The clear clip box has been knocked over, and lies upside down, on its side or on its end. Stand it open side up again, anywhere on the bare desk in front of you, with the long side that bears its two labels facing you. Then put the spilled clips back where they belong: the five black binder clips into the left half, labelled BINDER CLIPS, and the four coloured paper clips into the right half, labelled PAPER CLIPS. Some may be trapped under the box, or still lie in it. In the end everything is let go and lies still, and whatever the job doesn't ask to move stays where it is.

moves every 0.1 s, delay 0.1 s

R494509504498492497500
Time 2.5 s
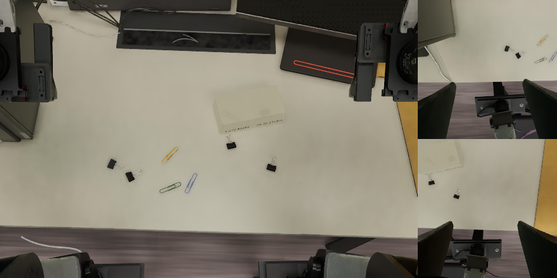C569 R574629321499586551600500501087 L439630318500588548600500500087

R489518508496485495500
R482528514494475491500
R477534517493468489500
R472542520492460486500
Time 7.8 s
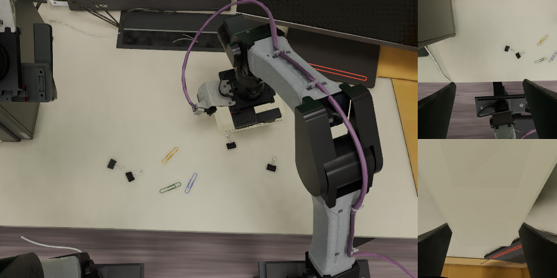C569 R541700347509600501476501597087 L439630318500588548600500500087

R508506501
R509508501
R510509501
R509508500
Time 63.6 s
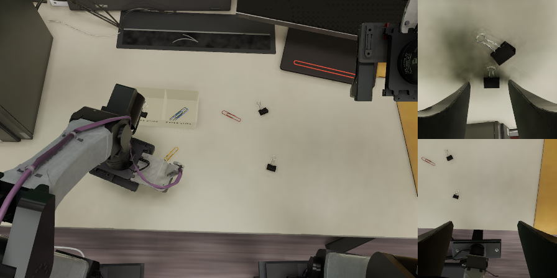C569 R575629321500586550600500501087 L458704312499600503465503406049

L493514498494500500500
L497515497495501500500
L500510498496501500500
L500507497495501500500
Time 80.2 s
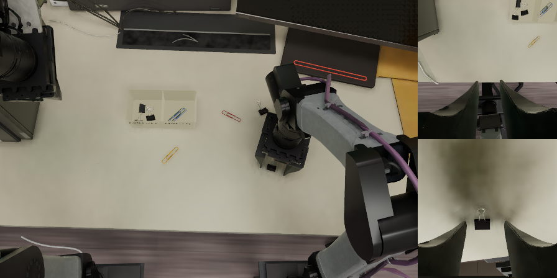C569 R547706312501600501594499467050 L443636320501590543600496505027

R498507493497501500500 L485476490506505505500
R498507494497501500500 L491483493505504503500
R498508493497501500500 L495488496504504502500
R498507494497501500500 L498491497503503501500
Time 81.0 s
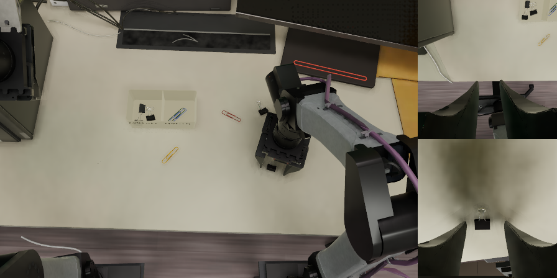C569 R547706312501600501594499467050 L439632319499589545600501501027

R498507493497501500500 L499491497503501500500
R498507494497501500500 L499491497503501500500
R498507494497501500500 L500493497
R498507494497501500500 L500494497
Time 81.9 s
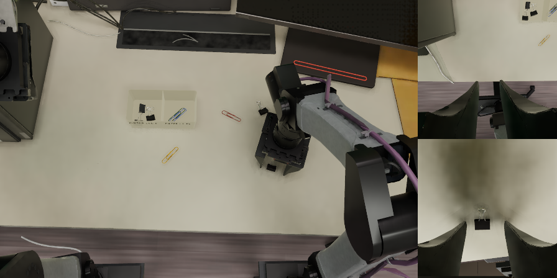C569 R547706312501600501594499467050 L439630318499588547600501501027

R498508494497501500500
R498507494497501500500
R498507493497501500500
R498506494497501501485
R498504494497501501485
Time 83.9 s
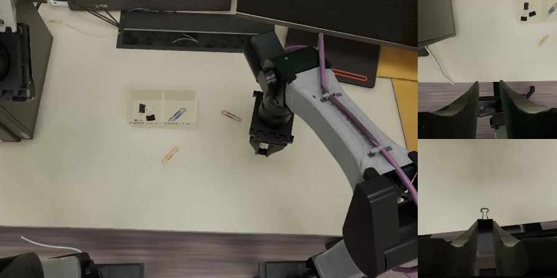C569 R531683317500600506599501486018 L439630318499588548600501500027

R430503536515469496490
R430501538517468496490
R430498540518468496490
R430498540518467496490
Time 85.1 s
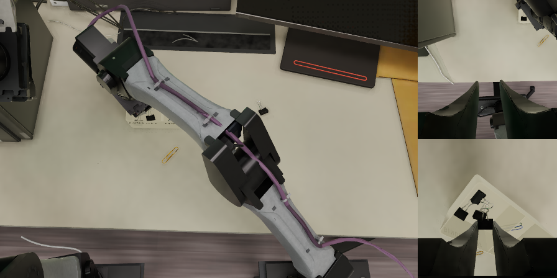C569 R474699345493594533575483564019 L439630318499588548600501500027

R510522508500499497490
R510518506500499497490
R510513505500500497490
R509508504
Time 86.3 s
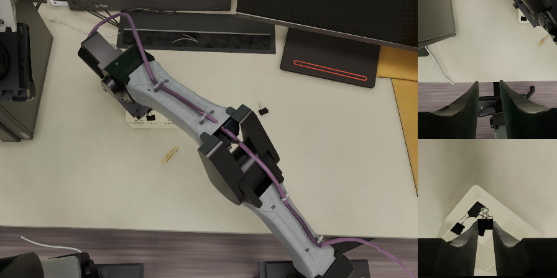C569 R476703347493594533574482565019 L439630318499588548600501500027

R504506500
R502505498
R501505499
R501505499
R501505499
R501505499
R501505498
R501505499
R501505499
R501505498
R501505499
R501505499
R501505499
R501505498
R501504499500500499514
R501504499500500499509
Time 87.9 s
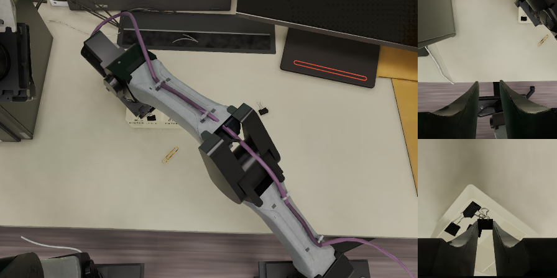C569 R476703347494594533574482565019 L439630318499588548600501500027

R500496496500500499507
R496488494
R494474494501500502500
R490460498504501505500
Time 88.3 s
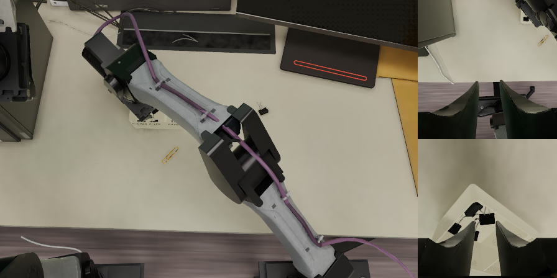C569 R479703345498595530573481566028 L439630318499588548600501500027

R488446498508495509500
R488433495510489511500
R495438483507475507500
R498448474503462502500
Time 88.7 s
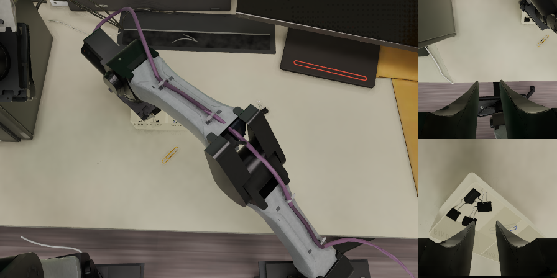C569 R480694344495594533568479570028 L439630318499588548600501500027

R502465466498453496504
R503479462495448493500
R505484460493445492505
R505481461493444493500
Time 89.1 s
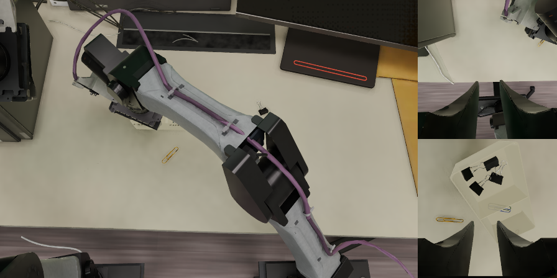C569 R484691333493598521527482595031 L439630318499588548600501500027

R504477463494444494500
R503476463494444495500
R500491468494445496505
R498507473494448497505
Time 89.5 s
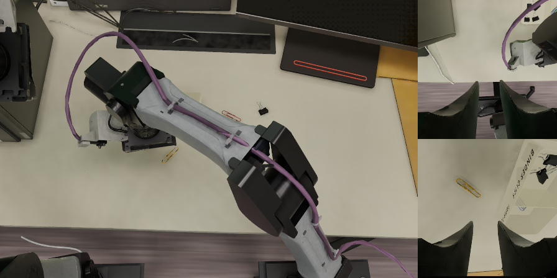C569 R489691321499600506472494596035 L439630318499588548600501500027

R496524483495456499500
R492532490496464501500
R490528494497471503500
R490528494497476502500
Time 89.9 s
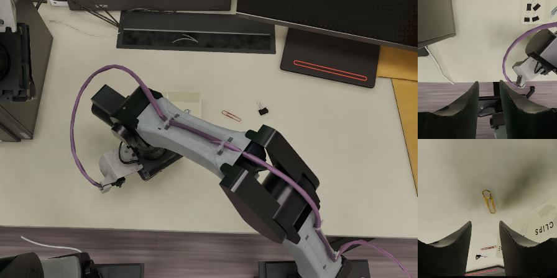C569 R490702318503600501439501579037 L439630318499588548600501500027

R491524493497482501500
R492521492496486500500
R492512492496490501500
R493509491496493501500
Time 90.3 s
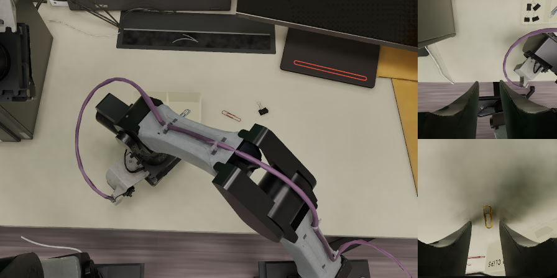C569 R489706319504600502428501570037 L439630318499588548600501500027

R493509490496495502500
R493509490495497502500
R494510490495497502500
R493509490495497502500
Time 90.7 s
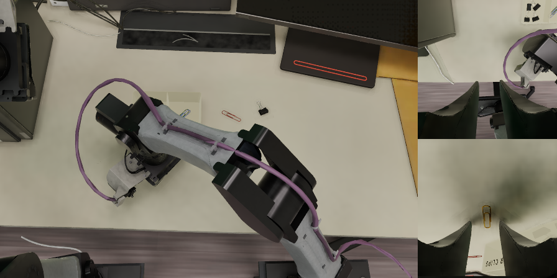C569 R489706319504600502427501568037 L439630318499588548600501500027

R493509489495497502500
R493509490495498502500
R493509489495498502500
R493509490495498502500
R494509490495498502485
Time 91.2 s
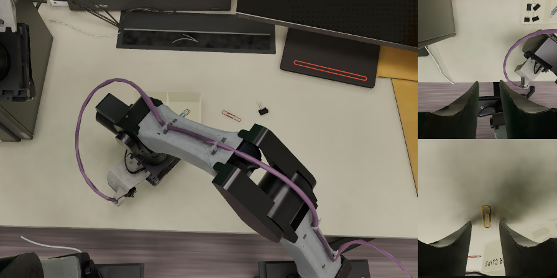C569 R489706319504600502427501568037 L439630318499588548600501500027

R493508490495498502485
R495508489495498501469
R495508488495499501477
R495508489495499501492
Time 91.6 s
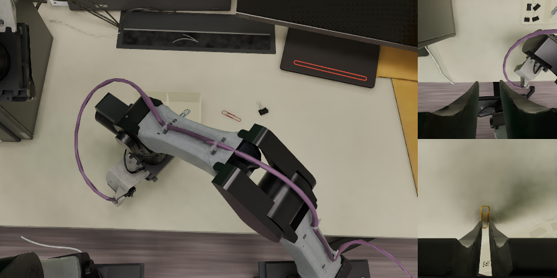C569 R489706319503600503426500567008 L439630318499588548600501500027

R496508488495499501494
R495508488495499501494
R496508488495499501494
R496495488495505502494
R496481488495511502494
R494462491496520504494
R485444499500527508494
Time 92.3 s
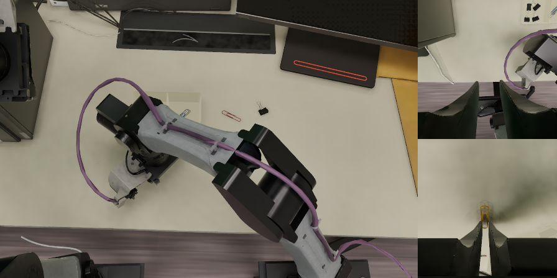C569 R492703316508600498431507572008 L439630318499588548600501500027

R484447513502539511494
R489457523503548513494
R495473532503556513494
R501486535501560511494
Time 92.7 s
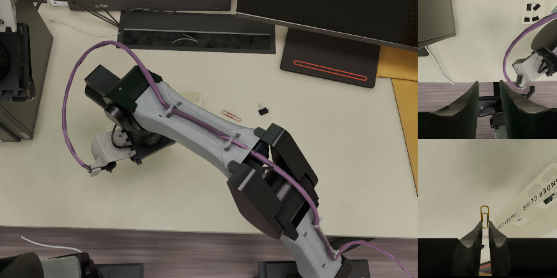C569 R490689324498600502465498594008 L439630318499588548600501500027

R501492534500561510494
R499491533500561510494
R497489533501561511494
R497487534502560512494
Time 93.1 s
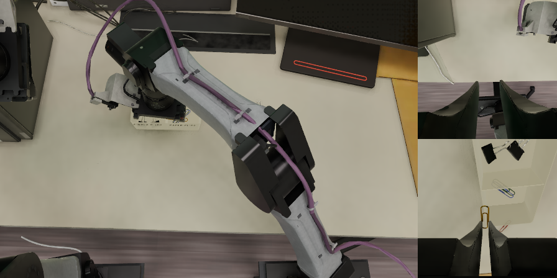C569 R494689337495600506525495597008 L439630318499588548600501500027

R497502527500551509494
R496516521499542506494
R493528510498527503494
R490532504498516502494
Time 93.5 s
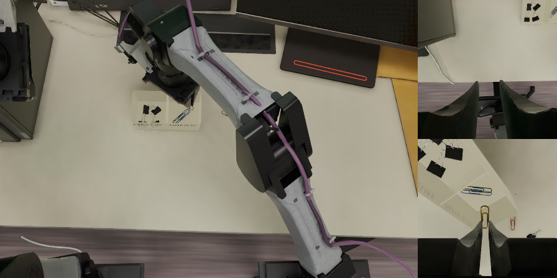C569 R498695345495600507565498576008 L439630318499588548600501500027

R490524498499508502494
R493520495499505501494
R494511495500503501494
R493504497
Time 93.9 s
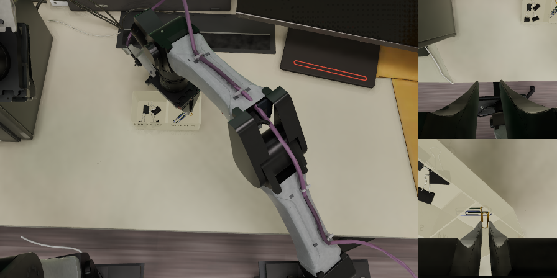C569 R497702344496600506570498572008 L439630318499588548600501500027

R492500498
R491498498501501503494
R491498498501501503494
R492498498
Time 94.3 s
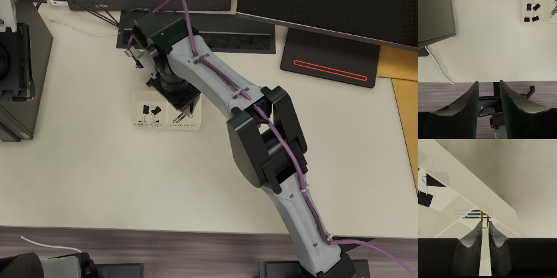C569 R498703344496600506570498571008 L439630318499588548600501500027

R491497499
R491496499
R491496499
R491496499
R491496499
R491496499
R491496499
R493496499
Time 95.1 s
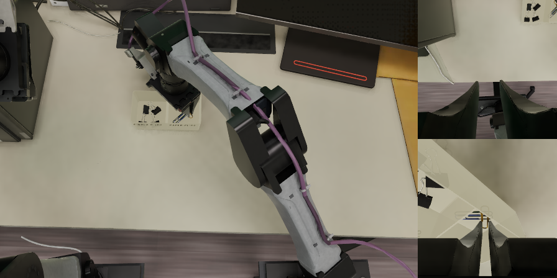C569 R497703344496600507571498571008 L439630318499588548600501500027

R494496499
R496496499
R497496500
R497496500
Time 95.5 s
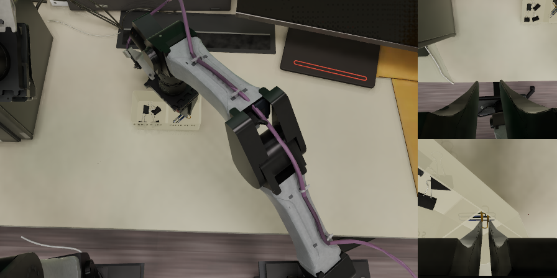C569 R496703344495600507571498571008 L439630318499588548600501500027

R497496500
R498496500
R498496500
R498496500
R499496500
R499496500
R499496500
R499495500500500501514
R499495500500500501511
R498487500500500501508
R498478500
R496463502503500503500
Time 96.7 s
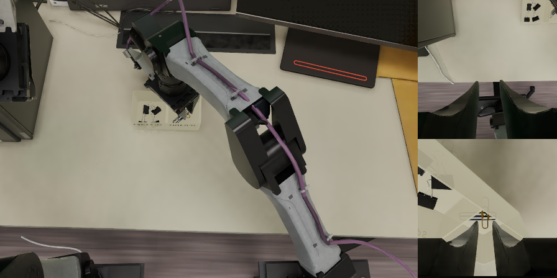C569 R497702342497600505571499571019 L439630318499588548600501500027

R493454505506500506500
R511451506506503506505
R527446509508505507505
R552455511507510507513
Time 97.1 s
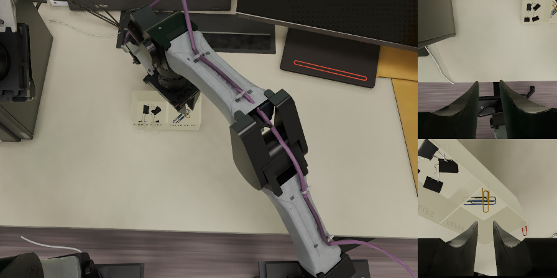C569 R498693342495600508571498570023 L439630318499588548600501500027

R573471515505513506511
R586486514502515503516
R587494511501513502510
R576503508501511502513
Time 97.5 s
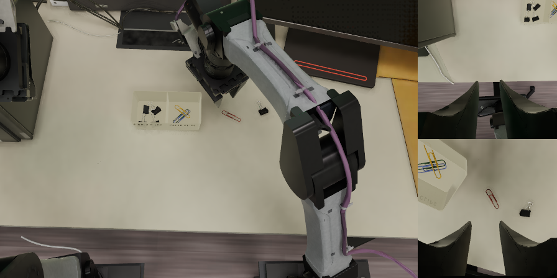C569 R525688346493599512584499554042 L439630318499588548600501500027

R568509507502510503508
R542525503503507503505
R520538499502504503500
R505538495501502502500
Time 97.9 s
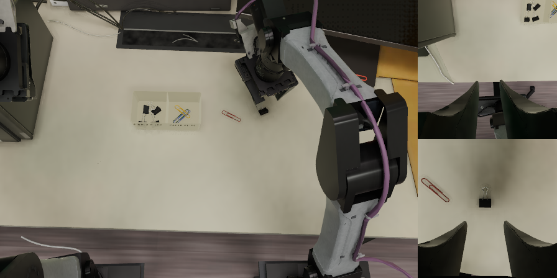C569 R543698348494598517590499543050 L439630318499588548600501500027

R501534495
R501527497499502502500
R501523496498502501500
R502515496497502501500
